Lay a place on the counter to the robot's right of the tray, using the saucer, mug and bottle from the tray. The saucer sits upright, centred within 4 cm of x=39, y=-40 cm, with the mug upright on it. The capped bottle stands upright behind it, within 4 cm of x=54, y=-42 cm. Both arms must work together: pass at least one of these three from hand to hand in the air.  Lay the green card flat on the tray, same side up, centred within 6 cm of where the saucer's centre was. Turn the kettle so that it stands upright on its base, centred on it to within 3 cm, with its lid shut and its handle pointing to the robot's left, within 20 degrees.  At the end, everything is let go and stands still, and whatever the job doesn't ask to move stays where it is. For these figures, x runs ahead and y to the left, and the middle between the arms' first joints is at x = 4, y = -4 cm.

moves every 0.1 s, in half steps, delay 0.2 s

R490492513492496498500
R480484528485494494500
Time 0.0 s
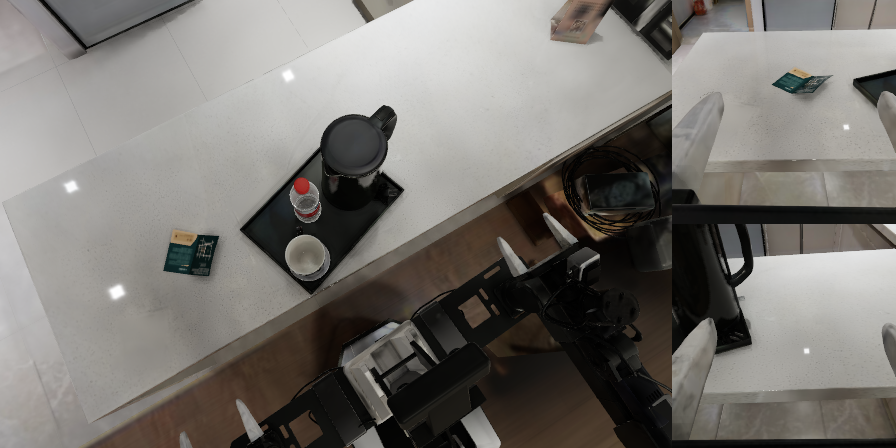C576 R591678292451504587587505549101 L447678208453504588588501547101

R461484540478492490500
R451482546476492489500
R456482553476498489500
R446486545478498490493
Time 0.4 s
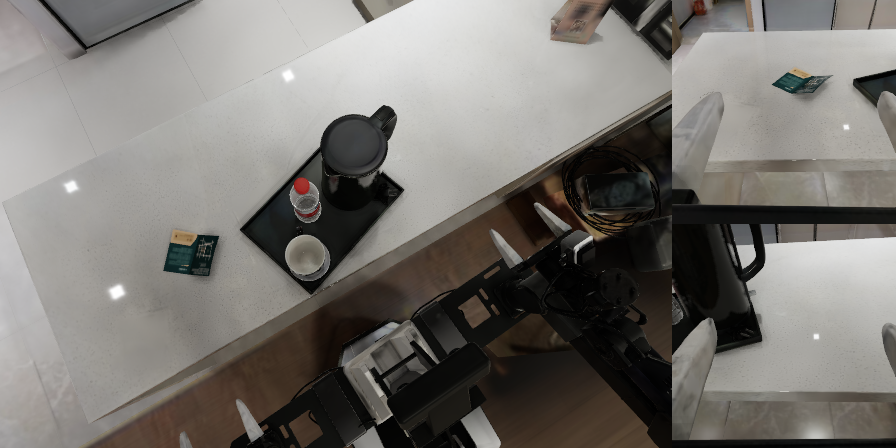C576 R584675298447517583585507553101 L447678208453504588588501547101

R426488534482490492493
R420490531483488490500
R453494526488498493500
R453494522490500494500
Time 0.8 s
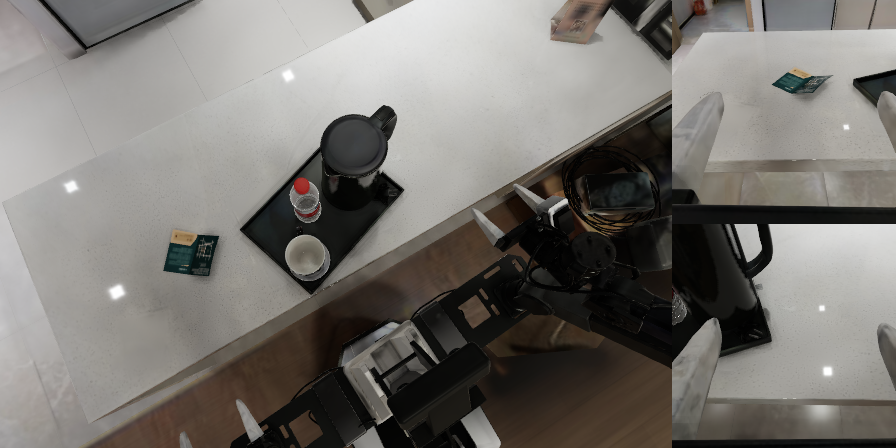C576 R573673307447532579584509553095 L447678208453504588588501547101

R440492521490502494500
R424494524486500492500
R446498513491498492500
R450498511492502493495
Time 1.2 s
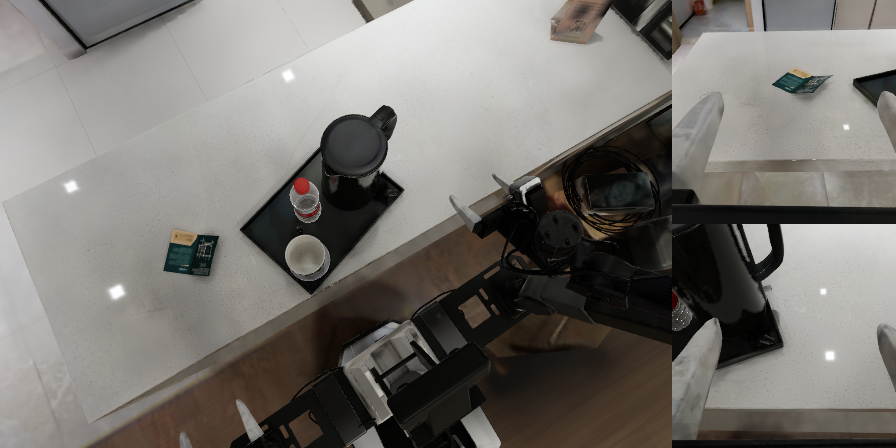C576 R562671311449539576585511551095 L447678208453504588588501547101

R438496511492506493495
R421498510491504492500
R444500505494502494500
R446500502497504494500
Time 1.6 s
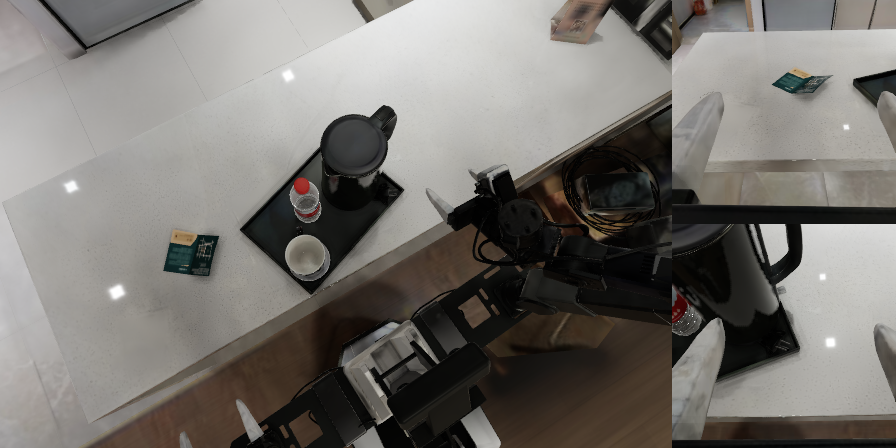C576 R551671313453546576587510548091 L447678208453504588588501547101

R436498498494508494500
R420502496493506492500
R444500498497502494500
R446500494497504494495
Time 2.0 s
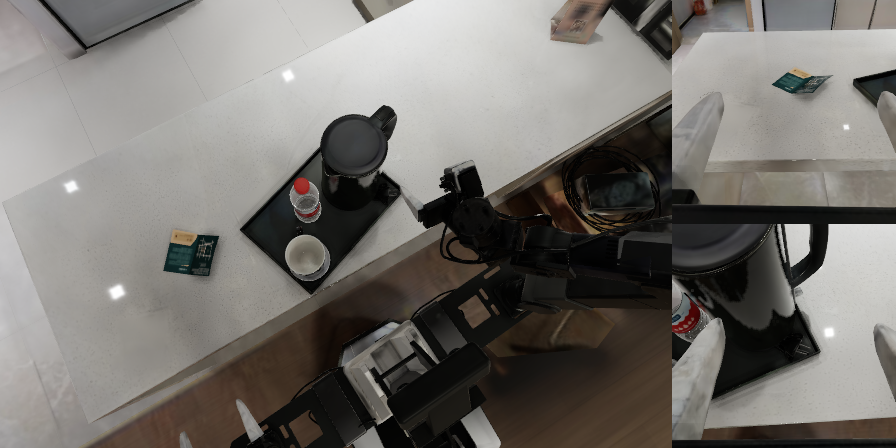C576 R539671313459550576590509543091 L447678208453504588588501547101

R439500490498508496495
R420502487497506494500
R446504490499504495500
R447502488500506496500
